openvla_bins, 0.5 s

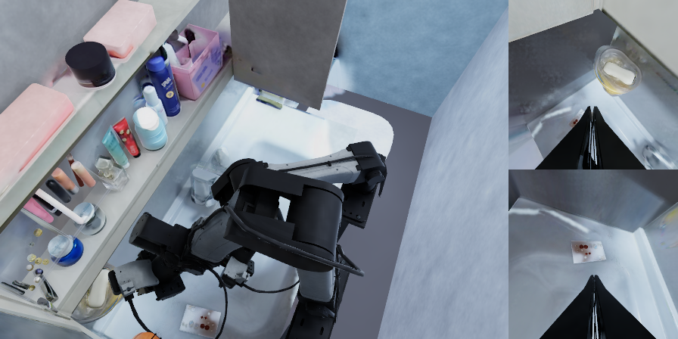R -89 319 998, -52 83 22, -85 -51 -10, 2. L -235 254 746, -63 61 48, -49 -79 37, 5. Camera 1133, 0 -51 -86

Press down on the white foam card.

120 165 142 131 105 129 4 136 153 160 131 121 95 4
